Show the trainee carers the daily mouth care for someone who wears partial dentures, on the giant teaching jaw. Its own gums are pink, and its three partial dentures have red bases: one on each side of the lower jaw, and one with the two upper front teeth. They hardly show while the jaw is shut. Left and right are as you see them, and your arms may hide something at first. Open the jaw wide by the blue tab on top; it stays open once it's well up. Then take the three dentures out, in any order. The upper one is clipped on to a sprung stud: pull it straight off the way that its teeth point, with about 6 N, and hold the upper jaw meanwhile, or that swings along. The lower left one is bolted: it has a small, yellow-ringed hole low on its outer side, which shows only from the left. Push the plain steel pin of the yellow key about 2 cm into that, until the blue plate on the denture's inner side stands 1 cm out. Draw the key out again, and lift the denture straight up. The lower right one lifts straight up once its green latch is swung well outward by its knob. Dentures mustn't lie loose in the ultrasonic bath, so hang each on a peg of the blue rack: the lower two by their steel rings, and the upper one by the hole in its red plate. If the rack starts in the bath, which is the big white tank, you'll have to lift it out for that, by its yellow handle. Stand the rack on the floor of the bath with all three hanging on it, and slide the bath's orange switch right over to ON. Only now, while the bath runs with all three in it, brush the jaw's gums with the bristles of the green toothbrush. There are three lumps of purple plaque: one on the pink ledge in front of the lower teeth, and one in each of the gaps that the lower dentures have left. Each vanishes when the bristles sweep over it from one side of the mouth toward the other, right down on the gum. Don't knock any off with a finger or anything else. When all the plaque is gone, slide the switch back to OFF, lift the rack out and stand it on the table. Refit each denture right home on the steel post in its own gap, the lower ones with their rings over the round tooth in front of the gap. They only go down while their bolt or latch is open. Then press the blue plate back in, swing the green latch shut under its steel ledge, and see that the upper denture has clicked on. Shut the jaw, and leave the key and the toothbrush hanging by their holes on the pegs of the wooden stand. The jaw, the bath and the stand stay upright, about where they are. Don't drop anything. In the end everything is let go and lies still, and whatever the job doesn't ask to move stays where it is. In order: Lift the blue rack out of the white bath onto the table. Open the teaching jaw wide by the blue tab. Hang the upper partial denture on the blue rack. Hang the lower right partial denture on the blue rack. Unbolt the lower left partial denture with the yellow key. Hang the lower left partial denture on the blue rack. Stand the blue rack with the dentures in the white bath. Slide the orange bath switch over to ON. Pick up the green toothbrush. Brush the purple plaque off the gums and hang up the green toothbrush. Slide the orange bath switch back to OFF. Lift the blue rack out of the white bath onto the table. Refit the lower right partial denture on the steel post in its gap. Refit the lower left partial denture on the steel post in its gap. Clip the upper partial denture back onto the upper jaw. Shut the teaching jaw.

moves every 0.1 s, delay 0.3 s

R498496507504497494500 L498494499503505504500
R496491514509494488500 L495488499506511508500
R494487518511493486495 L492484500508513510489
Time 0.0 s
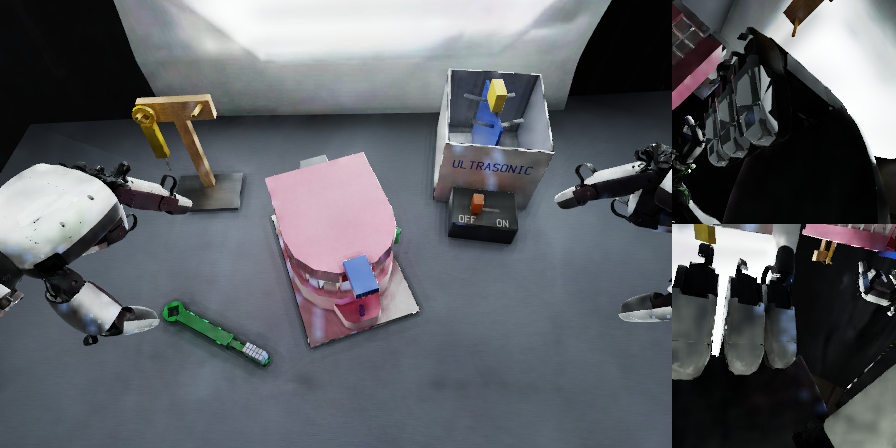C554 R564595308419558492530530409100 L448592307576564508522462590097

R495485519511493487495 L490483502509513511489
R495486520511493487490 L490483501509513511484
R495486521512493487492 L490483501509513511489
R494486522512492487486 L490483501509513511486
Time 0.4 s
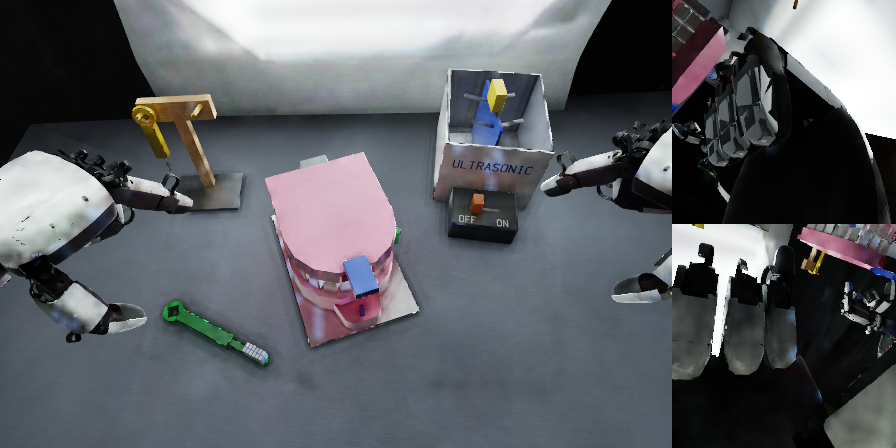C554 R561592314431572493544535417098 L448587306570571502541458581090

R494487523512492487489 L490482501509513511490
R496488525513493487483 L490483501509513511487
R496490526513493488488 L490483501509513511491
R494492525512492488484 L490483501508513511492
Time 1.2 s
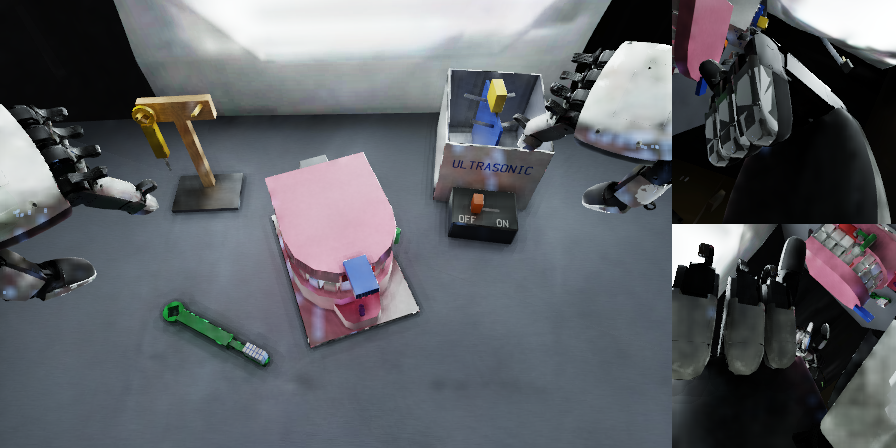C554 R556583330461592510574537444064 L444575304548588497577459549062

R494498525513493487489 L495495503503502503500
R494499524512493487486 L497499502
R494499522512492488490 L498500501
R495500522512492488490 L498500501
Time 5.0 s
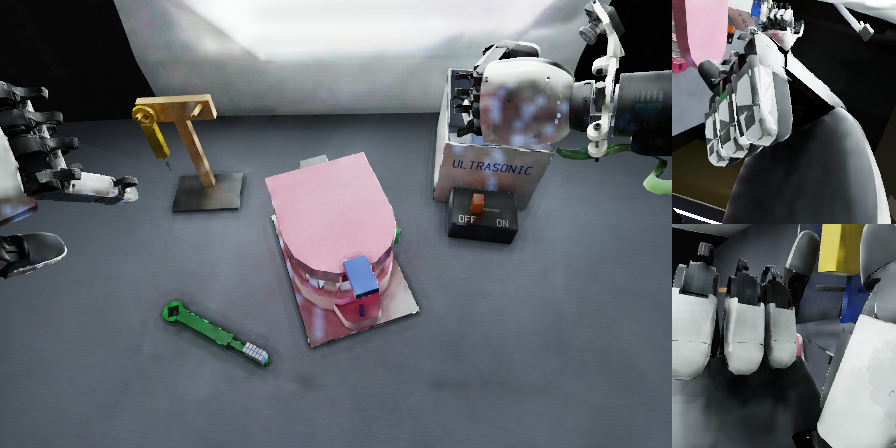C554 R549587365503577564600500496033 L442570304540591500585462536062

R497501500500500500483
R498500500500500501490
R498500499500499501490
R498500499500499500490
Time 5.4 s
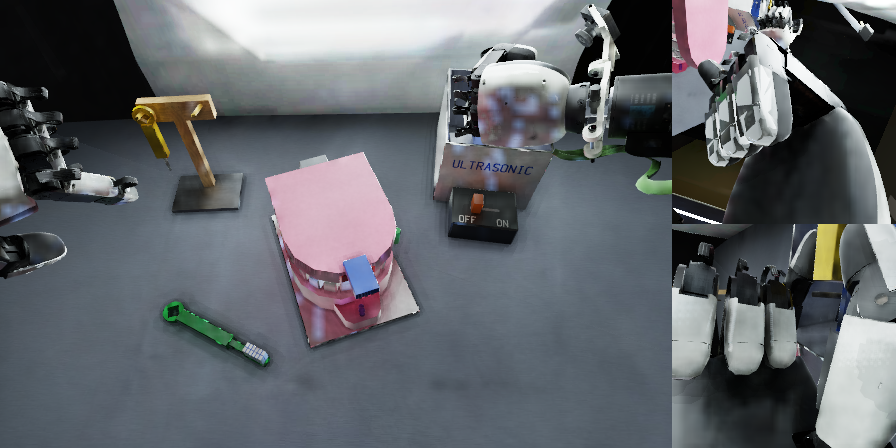C554 R549588366503577564600500496014 L442570304540591500585462536062

R498501500
hold
hold
hold
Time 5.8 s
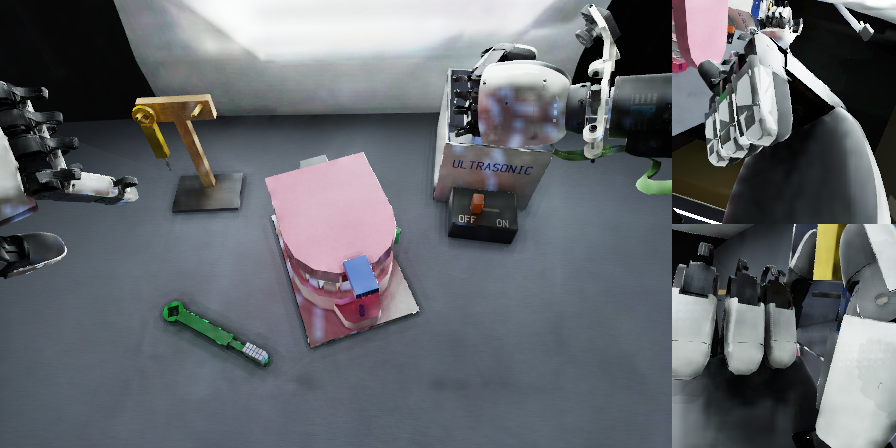C554 R549588366503576564600500496014 L442570304540591500585462536062

hold
R499490500
R499481499
R501465500
R504451503
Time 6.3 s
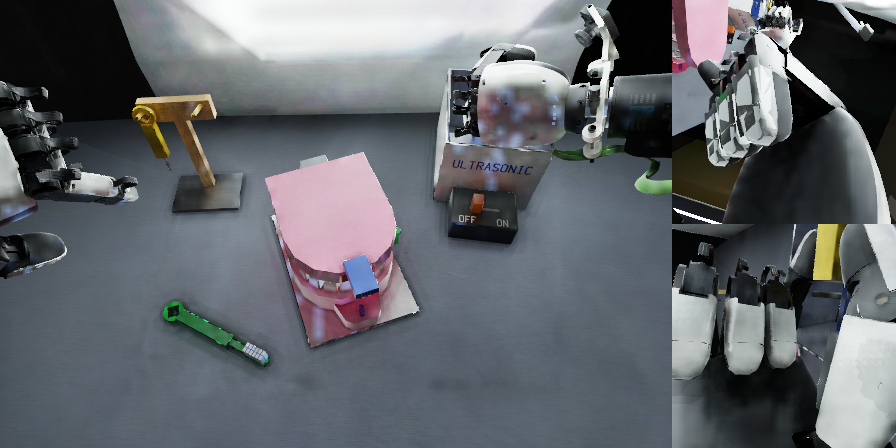C554 R549588366503577564600499496014 L442570304540591500585462536062

R509444505504502501490
R511444505504502500490
R510447502503502500490
R507447500503501500490
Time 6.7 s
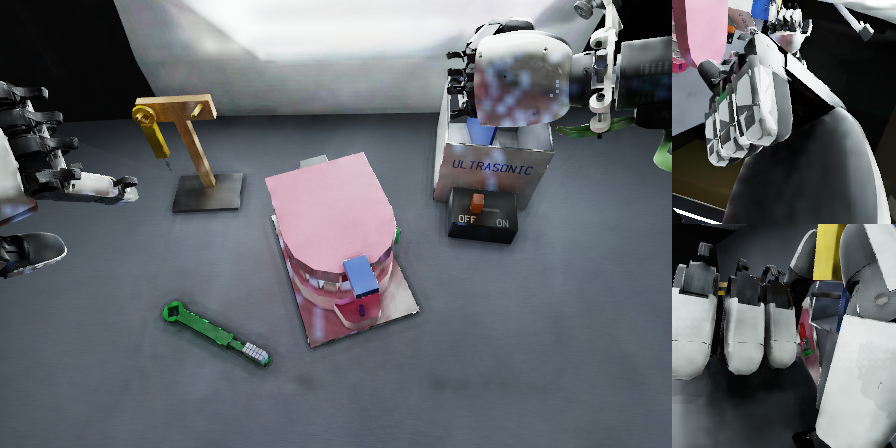C554 R545578364501578562600500498014 L442570304540591500585462536062

R506463485503501500490
R506478472503501500490
R507491471
R508492470
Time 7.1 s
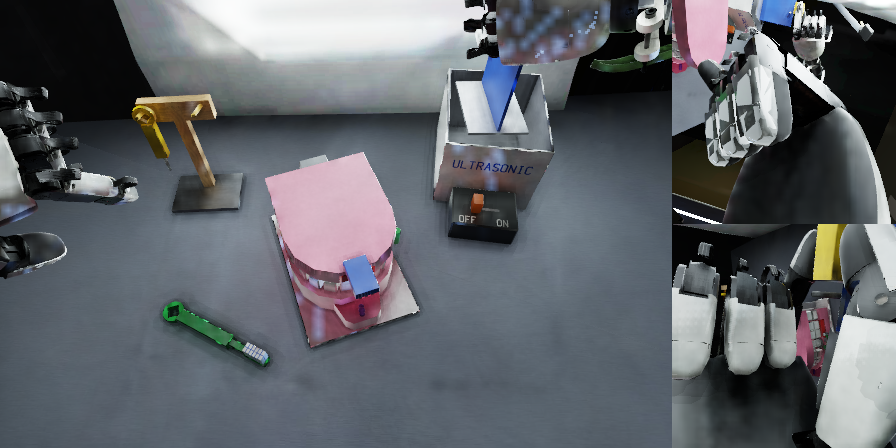C554 R547558363502577564600500496014 L442570304540591500585462536062

R510492468
R511493471
R510496469
R510497467
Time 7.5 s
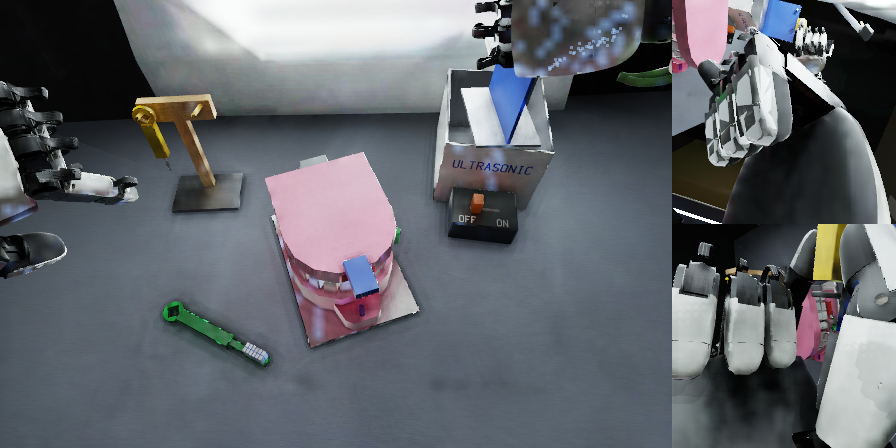C554 R546557350502577563600500498014 L442570304540591500585462536062

R509498470
R508502470
R508505468
R507506471
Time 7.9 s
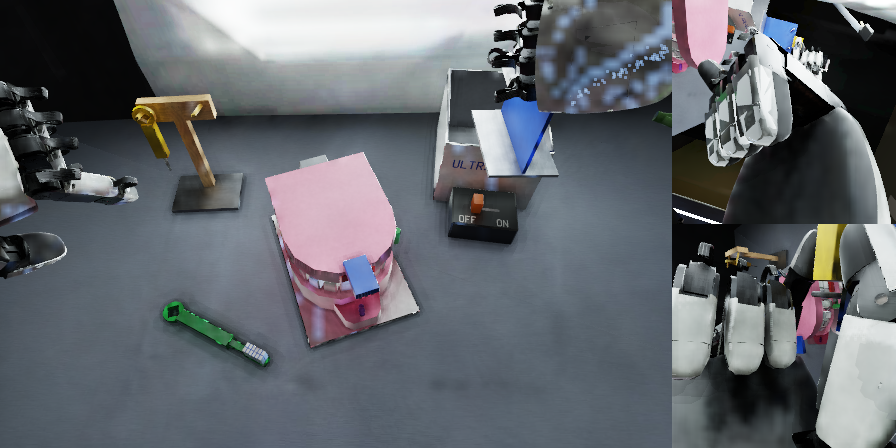C554 R547557338501577563600500498014 L442570304540591500585462536062

R504510471500501500490
R503514471
R503516473498501500490
R502519473
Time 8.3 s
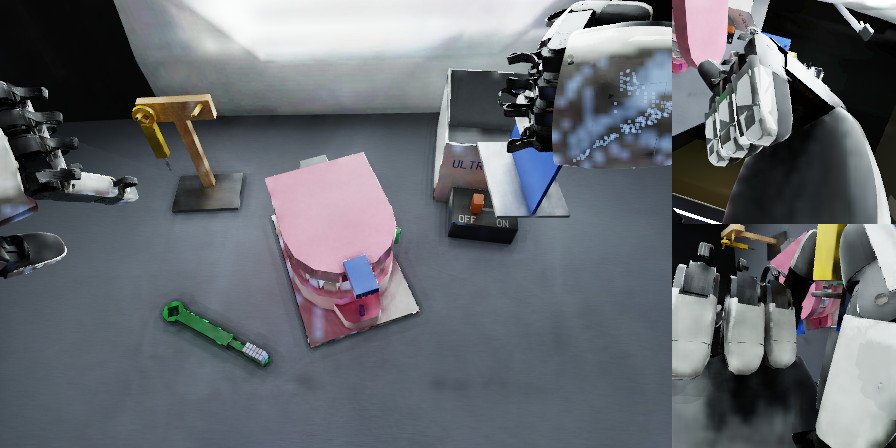C554 R547559327501575566600500498014 L442570304540591500585462536062

R502521473
R502522475497502500490
R501524477496501501490
R500523480
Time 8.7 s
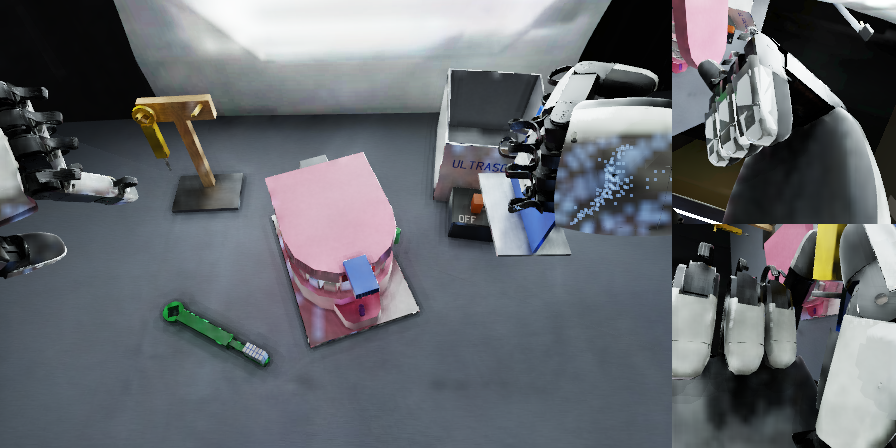C554 R547566317502574567600499498014 L442570304540591500585462536062

R501524482
R499515488
R497511493
R497510496501498501490
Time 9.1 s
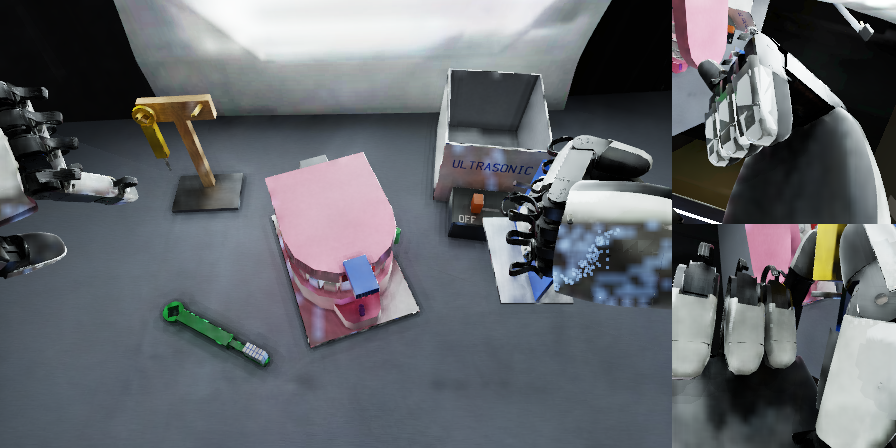C554 R549576309504576564600498496014 L442570304540591500585462536062

R499512497
R499509498501499501490
R499506500
R500505500501499501490
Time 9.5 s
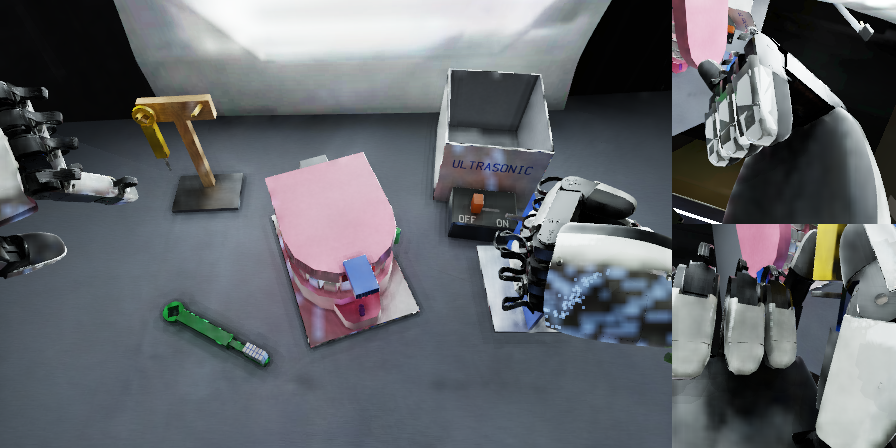C554 R547581306502578563600499498014 L442570304540591500585462536062

R500504500
R500503501502498501490
R500504501
hold
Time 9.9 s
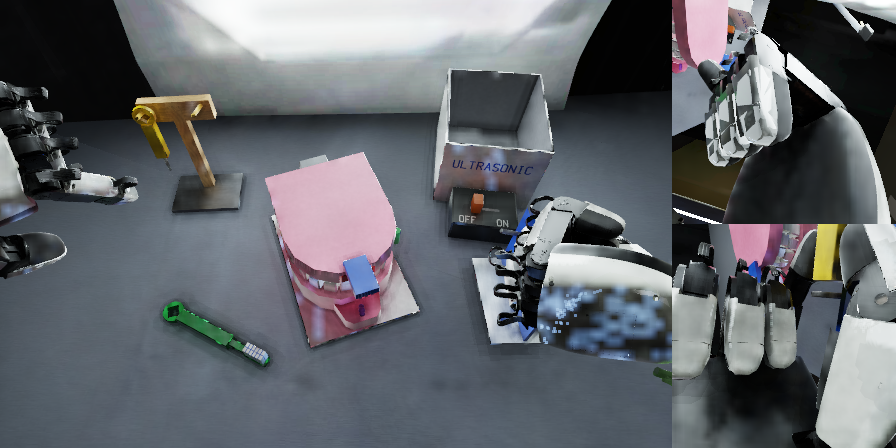C554 R547585305501578563600499499014 L442570304540591500585462536062

R501498501
R501495502
R501495503
R501495502
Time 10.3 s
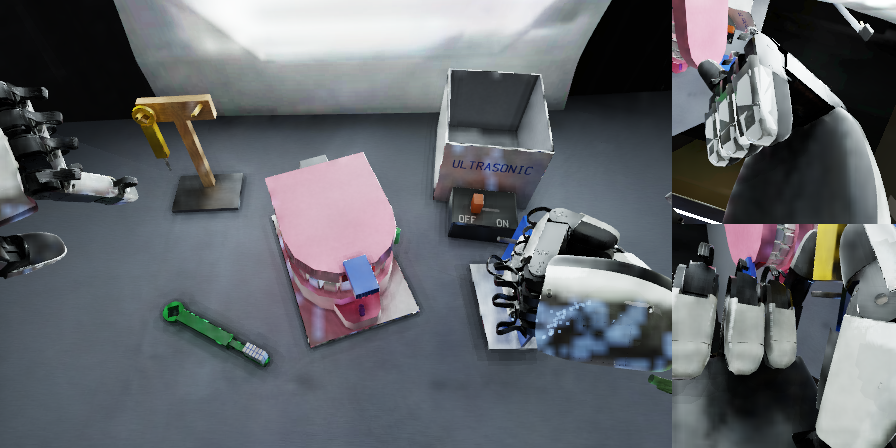C554 R546587305500578563600500501014 L442570304540591500585462536062

R501495503
R501496502
R501497502
R500498501
hold
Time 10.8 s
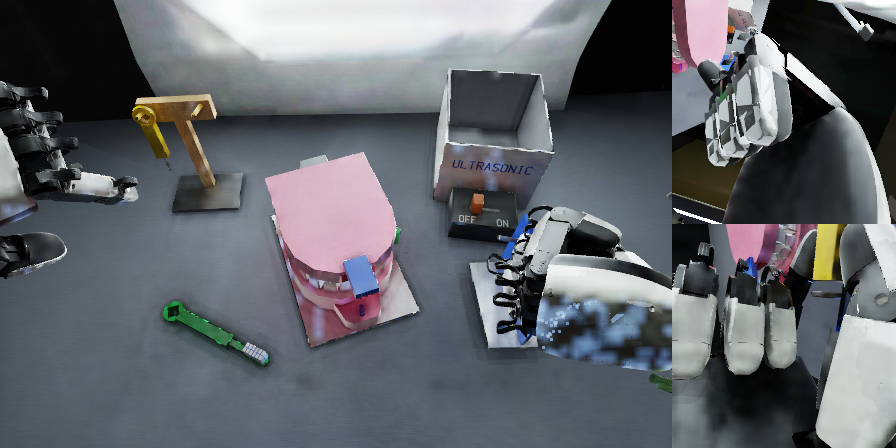C554 R547587305499577563600500501014 L442570304540591500585462536061

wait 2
R500504501500500499490
R500507501
R499510501
R499511500500500498490
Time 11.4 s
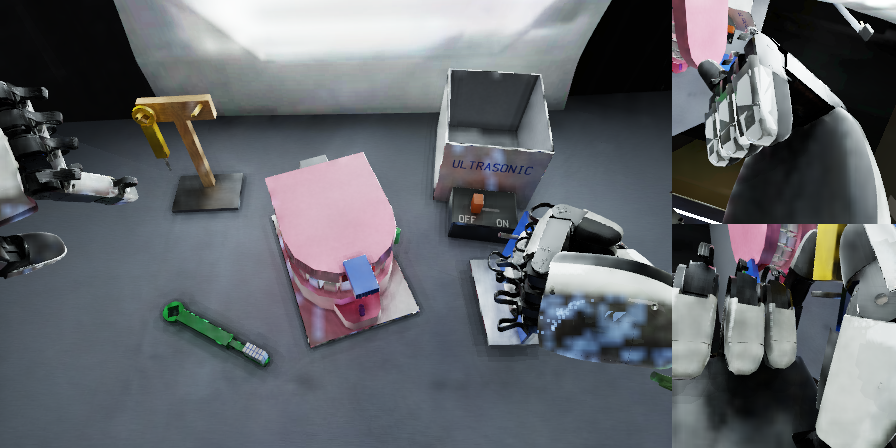C554 R547586305499577564600500501014 L442570304540591500585462536061

R499509499
R499510498
R500511498
R500508499
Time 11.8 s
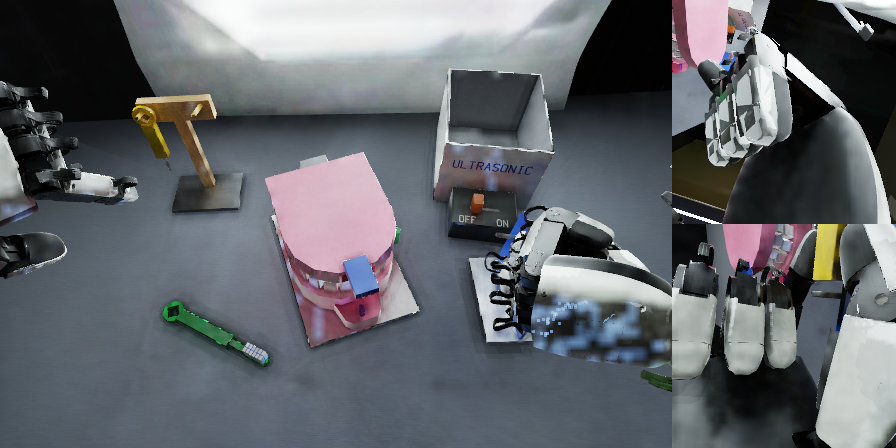C554 R546588306501576565600498501014 L442570304540591500585462536061

R499505499499500500519
R499503499499500500519
R500502498499500500514
R501504498499500499510
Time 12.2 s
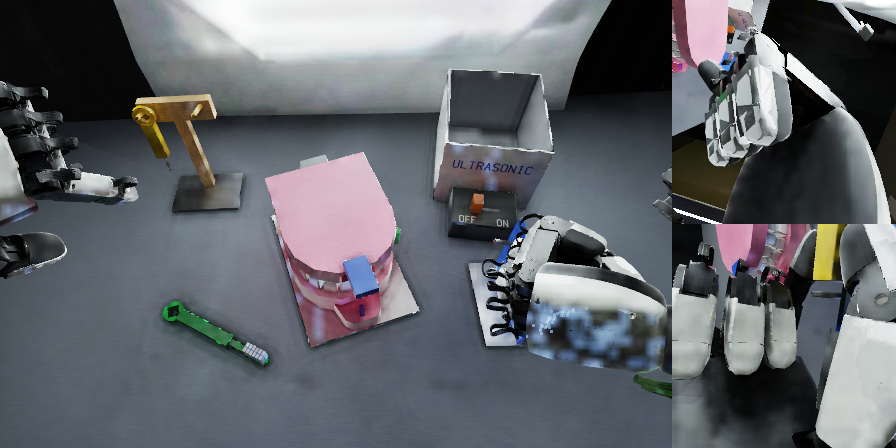C554 R547591306501576565600498501014 L442570304540591500585462536061

R501505498499500499507
R501504498499500499506
R501503499499500499505
R501502499499500500505
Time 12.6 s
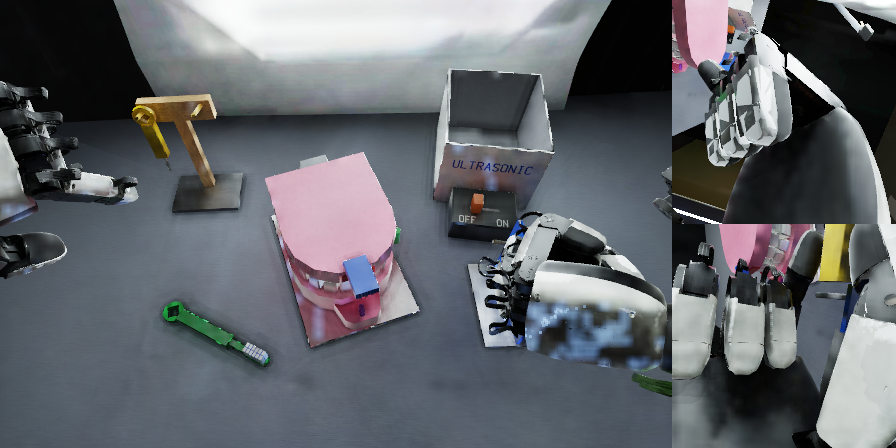C554 R546590306500575566600499501023 L442570304540591500585462536061

hold
hold
hold
hold
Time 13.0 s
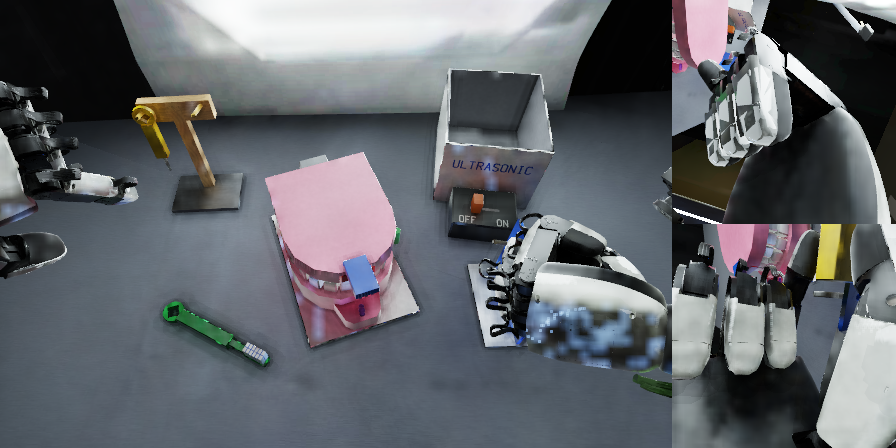C554 R547591306501576565600498501024 L442570304540591500585462536061

R500492494 L514500495503500504500
R500484488 L528500489505500507500
R500478485499501502500 L538498483505500507500
R504477495498502506509 L538499486504501508491
R508478505496504509509 L538501489503502508491
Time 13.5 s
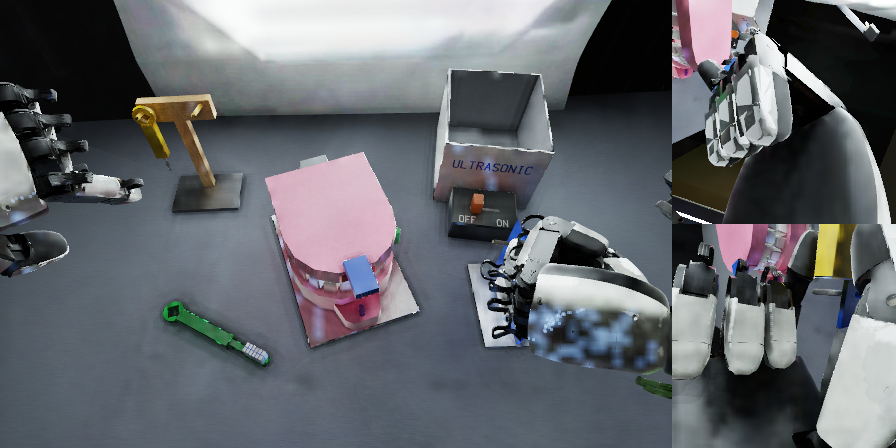C554 R546589304501576565600498501024 L446570304535594504587466535061

R510477512497505510508 L537501492504503508494
R512475516498505511519 L538505493502503509493
R513475518497504511518 L539509495502502510494
R514474519498504511514 L540510497503502511500
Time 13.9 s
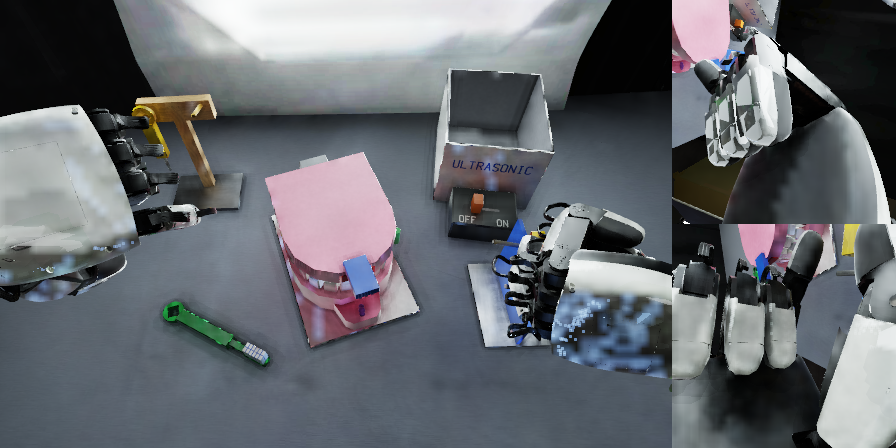C554 R548582303495581559599509496028 L460571299524597508592475531054

R515474519498505510520 L542513496502502511494
R514475518497505510517 L542513499505502512494
R514475518498505510513 L542514498504502511500
R513476517499505511510 L543516496505502509500
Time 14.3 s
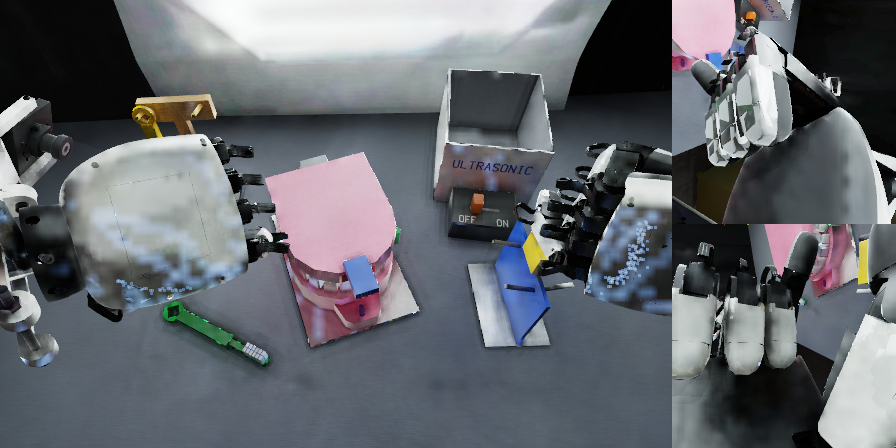C554 R552574309485584553596524488043 L473575298508599510595489530047

R513477516498505511508 L544517496507502507500
R511480515498505510506 L542516496507501505500
R508485511500504506505 L532509499509503504500
R504492505500502503505 L528510496506503502500
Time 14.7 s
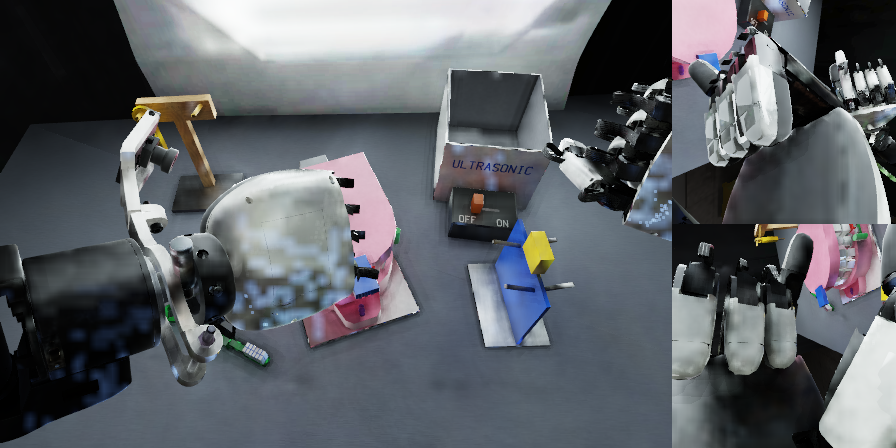C554 R557566315476584549591538480052 L486581298494599514595501532043

R500497501500500501505 L522512496505501501500
R500498501501500501505 L519512498505501501500
R500498501501500501505 L516510498504501501500
L513508498503500500500
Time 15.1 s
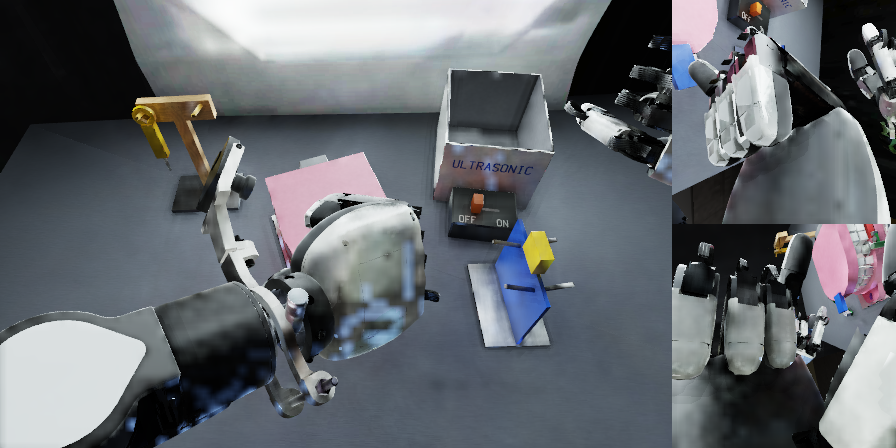C554 R559563318473583549588542477053 L494584298490597523595502531043

L511507499
L510506499502501500500
L508506499502500500500
L508506499502500500500
